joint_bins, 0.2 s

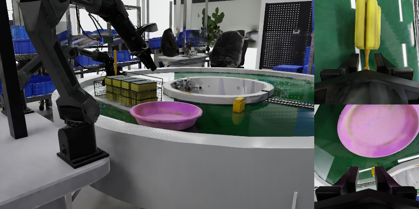R joints 20 68 -57 -23 58 50, 285 -265 223, 55 -16 -82, 33 94 4, 27. L joints 6 150 -128 36 46 66, 607 462 31, 47 49 -73, 83 4 56, 27. Camera -315 -960 327, 65 72 -25, 74 -67 0

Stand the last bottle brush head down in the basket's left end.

128 128 128 128 128 128 80 128 130 125 128 129 128 67
